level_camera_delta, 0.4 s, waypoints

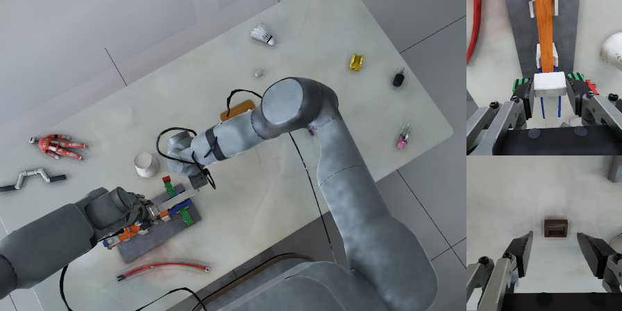R -137 1327 324, -12 96 24, -88 0 -48, 55. L -213 1212 147, 22 97 13, -50 0 86, 34. Camera 1365, 0 97 24, 100 0 0

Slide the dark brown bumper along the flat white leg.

R498519500499500500501 L499500501500500500466
